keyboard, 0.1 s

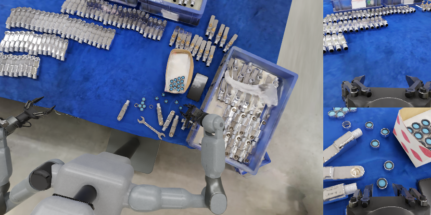R 135 1031 34, -38 89 26, 53 -2 85, 44. L -664 933 70, 51 58 64, 80 -3 -60, 89. Camera 1053, 0 100 4, 100 0 0

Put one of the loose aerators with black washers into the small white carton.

R> x1
